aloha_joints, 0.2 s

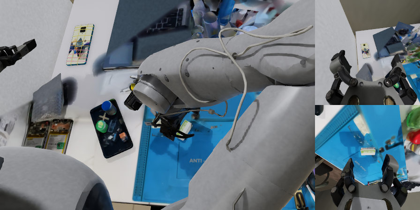R joints 32 -54 -47 -119 8 11 48, 318 -141 61, 5 9 -99, 89 -45 0, 87. L joints 84 -83 -102 -138 68 -8 -66, 459 260 273, 93 -17 -34, -17 -99 3, 121. Camera 16 -337 820, 40 30 -86, 13 -95 -27
[1.474, -1.456, -1.773, -2.404, 1.182, -0.144, -1.145, 1.00, 0.554, -0.943, -0.825, -2.082, 0.147, 0.197, 0.831, 0.72]

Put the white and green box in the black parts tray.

[1.474, -1.456, -1.773, -2.404, 1.182, -0.144, -1.145, 1.00, 0.524, -0.951, -0.836, -2.067, 0.128, 0.202, 0.810, 0.67]
